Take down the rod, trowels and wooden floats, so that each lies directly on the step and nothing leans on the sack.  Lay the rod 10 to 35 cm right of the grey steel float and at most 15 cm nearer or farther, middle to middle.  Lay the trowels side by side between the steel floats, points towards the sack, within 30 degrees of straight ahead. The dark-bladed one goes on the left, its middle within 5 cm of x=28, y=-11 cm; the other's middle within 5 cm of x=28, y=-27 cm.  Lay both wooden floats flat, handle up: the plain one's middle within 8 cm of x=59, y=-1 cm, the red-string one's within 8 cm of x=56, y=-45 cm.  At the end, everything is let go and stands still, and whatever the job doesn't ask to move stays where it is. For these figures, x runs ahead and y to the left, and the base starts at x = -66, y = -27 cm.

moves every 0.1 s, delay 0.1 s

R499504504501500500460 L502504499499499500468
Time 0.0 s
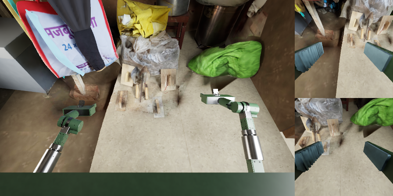C554 R598683391499568574600502499086e604650256 L401696381501566575600498500086e396652244 E500554

R498509508502500500460 L502512496498499501468
R497511509502500500460 L503514495498499501483
R497510509501500500471 L502514495497499501500
R498510509501500500484 L502513495497499501500
R498510509502500500495 L502513495497498501500
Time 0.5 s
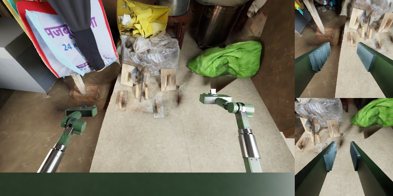C554 R597687396500565576600502499027e603649257 L403700381500568573600499501055e399652244 E500554

R498510509 L503513495498498501500
R497510508502500500500 L503513496498499501500
R497509509 L502513495497499501500
R498511508501500500500 L502513495497499501500
R498510509502500500500 L502513495498499501500
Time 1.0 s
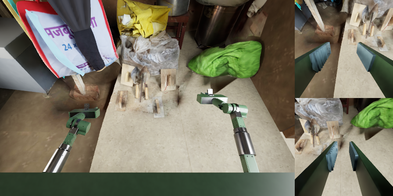C554 R595692401500563578600502499025e602649260 L405705380497570571600500504055e404652245 E500554

R497511509 L502514495498498501500
R498510509502500501500 L502513495497498501500
R498510509 L503513495497499501500
R498511509502500500500 L502513496498499501500
R498509509 L502513495498499501500
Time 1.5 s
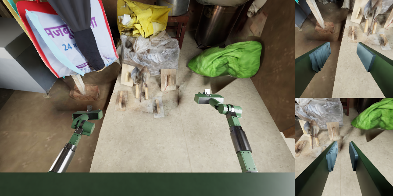C554 R594697406500560580600501499025e601648264 L407711379495573568600501506055e408652246 E500554

R497510508502500500500 L502512495497499501500
R497509509 L502513495497498501500
R498510509502500500500 L502513496498498501500
R498510510 L503513495498499501500
R498511509502500500500 L503513495497499501500
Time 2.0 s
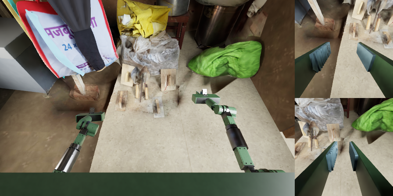C554 R592702411500557582600501499025e600647268 L409717377492575566600503509055e412652247 E500554

R498509510 L502513495497499501500
R498510509501501500500 L502513495498499501500
R498508509502501500500 L502512495498498501500
R498510508502500500500 L502512495497498501500
R498510509502500500500 L502512495497499501500
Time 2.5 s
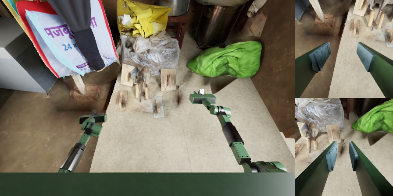C554 R590707416500554584600501499025e599645275 L412722376490577563599504511055e416651249 E500554

R498509510 L502513495
R499509509502500501500 L502513495498499501500
R498510509 L502513495497498501500
R499510509502500500500 L503513495497499501500e498500504
R498510510 L503513495498499501500e496500503
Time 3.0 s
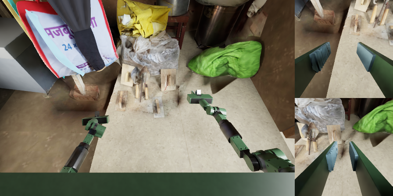C554 R588712421499551586600502500024e601641283 L414728375488579560599505513055e419651251 E500554

R500509509502500499500 L501512495498499502500
R499507510 L501512494497499501500
R498509510502500500500 L502513495497499501500
R497508511 L502513495498499501500
R498509510502500499500 L502513495498499501500
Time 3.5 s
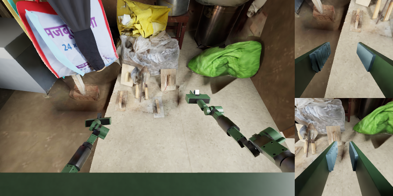C554 R588718426500548588600502499024e600635295 L416734374486581557599507515055e420651253 E500554

R497507511 L502513495497498501500
R495505512503499499500 L502512495497498501500e495519499
R497511509 L502514494e493525497
R499513508501501500500 L501515494498499502500
R499512508502501500500e494516506 L502515494497499501500
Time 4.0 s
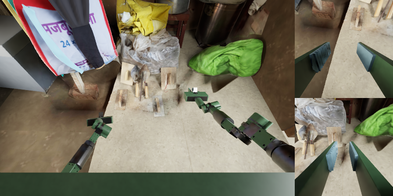C554 R586714431499544590600501501024e593628302 L418731372483582554598508518055e422649253 E500554

R498512509 L502515495497499501500
R497511509502500500500 L502514495498498501500
R498511509 L503515494498499501500e494525499
R498512509502501500500 L502515494497499501500e492526500
R500513509e493518507 L501515495497499502500
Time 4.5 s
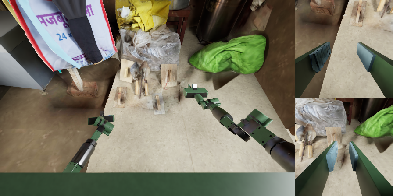C554 R583711435500541591600500500024e590628304 L420728370482584551598509519055e421652252 E500554

R498513509502500500500 L501515495498499501500
R497510509 L501514495498499501500
R497511508502500500500 L502515494497498501500
R499512509 L503514495497498501500e494526502
R498513510502501500500e501523504 L503514496e491528502
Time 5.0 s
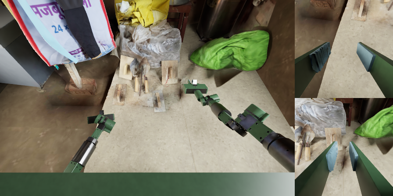C555 R576702436501537593600501499024e580623304 L415721365480586547597511521055e415650250 E500554

R498512510503501500500e502523503 L501515495498500502500
R497512509e505524502 L501516494497499502500
R498513509502500500500e504523503 L502515495497498501500
R499512510e502522504 L503514495e496527503
R499512509502500500500e502521504 L502514495498499501500e492527503
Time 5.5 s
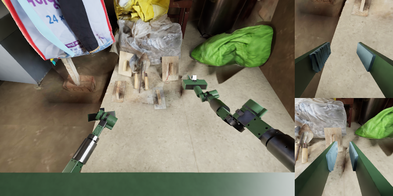C554 R582697443500534594600500500024e587621308 L426717364477587543596513523055e425651251 E500554

R499512509 L501514495497499501500
R497512509502500500500 L501515496498499501500
R498512509503501500500 L502515495498499501500
R498513509 L503515495497498501500e496525506
R498512509 L503515496497498501500e494525507
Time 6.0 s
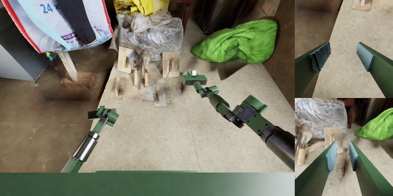C554 R582688451500531595600499500024e586616314 L429708367476588540596515524055e425649258 E500554

R500509506502500500500 L499510497
R500510506 L499510496
R499511508502500501500 L501512495498499502500
R499511508 L502514495498499502500
R499511508502501500500 L502513496498499501500e493524508
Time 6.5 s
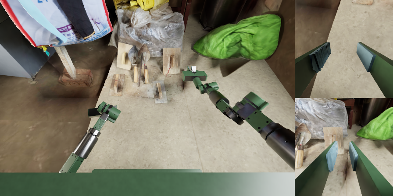C554 R578681452500528596600501500024e583614313 L428702363474589537595517526055e423649257 E500554

R499510508 L501512496e490524509
R499510506501500500500 L499511497498499501500
R499508506502500500500 L500510496
R500508505 L500509496498499501500
R500507504 L500509496e494514506
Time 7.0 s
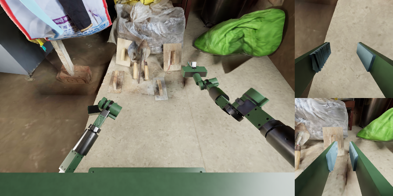C554 R576674456498525597600500502024e583611316 L429695360472590534594518528055e424648259 E500554

R500506503 L500508497e491512506
R499506504501500500500e503513500 L498508497
R499506504e508516499 L499507497498499501500
R500506502 L499507497
R501505502 L499506498
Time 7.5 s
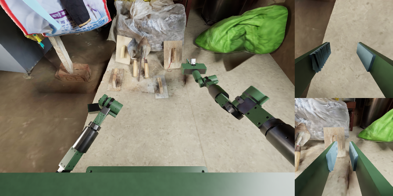C554 R579673457499523597600500501024e585613315 L434694361472590533594519527055e424651262 E500554

R500505502501501500500 L499506497e493510505
R500506502 L499506496499499501500e492511506
R501506502 L498507497
R500505503e505510500 L499507497
R500505503e505511500 L499506497498499501500
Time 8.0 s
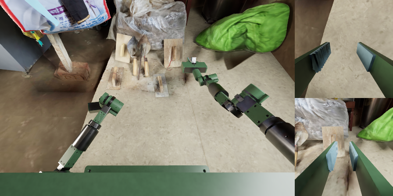C554 R579668460500522597600500500024e583610318 L434690362472590532594519527055e423649266 E500554

R501505502501500501500 L499506497
R501506502 L499506497e494510505
R501504501e498504502 L499506497e500507500
R501503500e497500501 L497504498e497503501
Re499499501 L498502497e502501499
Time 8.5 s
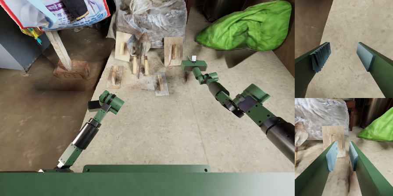C554 R575661462500522598600501500024e581604318 L431682362471591531594520528055e419643268 E500554

Re500500500 L497502498e497501501
R501502499e500501500 L498502498e502501499
Re500500500 L497502498e498501501
Re500500501 L499501498e502501499
Re500500501 Le498501501
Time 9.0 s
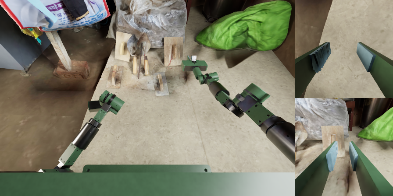C554 R575661462500522598600500500024e581604318 L431682362471590531594520528055e419643268 E500554

Re500500501 Le502501500
Re500500501 Le498501502
Re500500501 Le502501500
Re500500501 Le498501501
Re500500501 Le502501500
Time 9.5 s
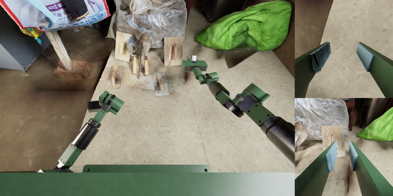C554 R575661462500522598600500500024e581604318 L430683361471591531594521528055e419643267 E500554

Re500500501 Le499501501
Re500500501 Le502501500
Re500500501 Le498501502
Re500500501 Le502501500
Re500500501 Le499501501
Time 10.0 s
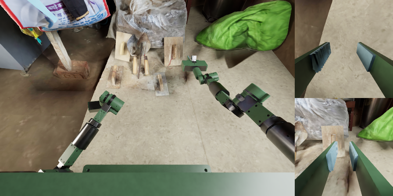C554 R575661462500522598600500500024e581604318 L430683361471591531594521528055e419643267 E500554

Re500500501 Le503501500
Re500500501 Le498501502
Re500500501 Le502501500
Re500500501 Le499501502
Re500500501 Le503501499
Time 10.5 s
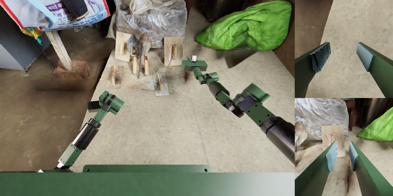C554 R575661462500522598600500500024e581604318 L431683361471591531594521528055e419643267 E500554

Re500500501 Le498501502
Re500500501 Le501501500
Re500500501 Le498501501
Re500500501 Le503501499
Re500500501 Le498501502
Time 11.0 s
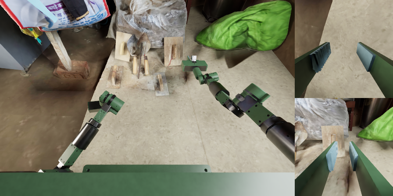C554 R575661462500522598600500500024e581604318 L430683361471591531594521528055e419643267 E500554

Re500500501 Le502501500
Re500500501 Le499501501
hold
hold
hold
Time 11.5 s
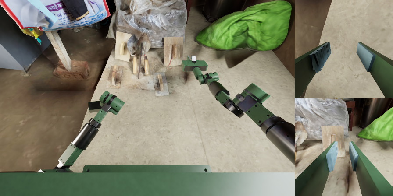C554 R575661462500522598600500500024e581604318 L431683361471591531594520528055e419643267 E500554

hold
R500499501501500499500 L500501500
hold
hold
hold
hold
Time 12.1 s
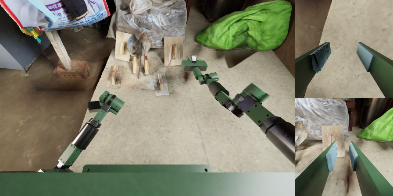C554 R575661462500521598600500500024e580604318 L431683361471591531594520528055e419643268 E500554

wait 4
R497502500499500501500e500501500
R488506499497499502500e500502499
R475511496495497504500e501505497
R463515493493496505500e501507496
R452519488491494506500e501509494
R442521482489493507500e504512492
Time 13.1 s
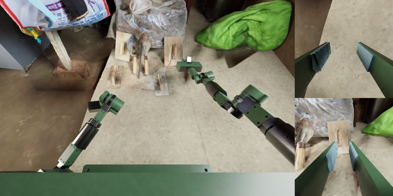C554 R562665460494529595600507504024e580606317 L431683361471591531594520528055e419643268 E500554

R437524474486493507500e504513491
R432523466485493507500e503514490
R432522458485492506500e503514490
R433521449483492505500e504514490
R433519440483492504500e503514489
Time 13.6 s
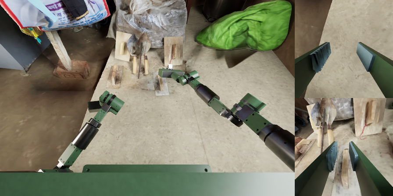C554 R526676442476552582596522514024e582613312 L431683361471591531594520528055e419643268 E500554

R437516434484492502500e502515488
R445513430484493501500e502514488
R453509427485494500500e503513488
R460506425486494498500e503513488
R468503427487494497500e502512488
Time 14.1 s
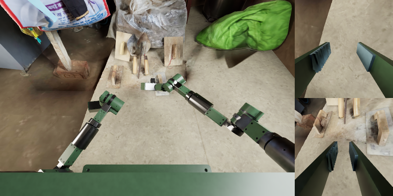C554 R495682405465572559594530519024e583620306 L431683361471591531594520528055e419643268 E500554

R475500432489495497500e502511489
R483499438491496497500e503510490
R489498447493497497500e503509491
R493498457495498497500e502507493
R496499469496498498500e501505495
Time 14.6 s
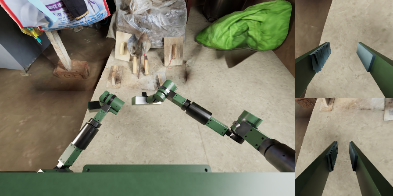C554 R485682372465583543594528520024e584625301 L431683361471591531594520528055e419643268 E500554

R498499482e501503497
R499500494e500501499
hold
hold
hold
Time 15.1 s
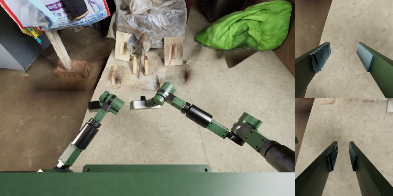C554 R484681366466585540594528521024e585626300 L431683361471591531594520528055e419643268 E500554

hold
B505501500
B509502499
B514503498
B517504498
B518505498
B519505497
B519505497
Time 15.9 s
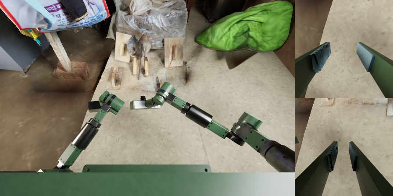C554 R484689368466585541594528521024e584634301 L430691363471591531594520527055e418651270 E500554

B519505497
B519505497
B518505497
B518505497
B518505497
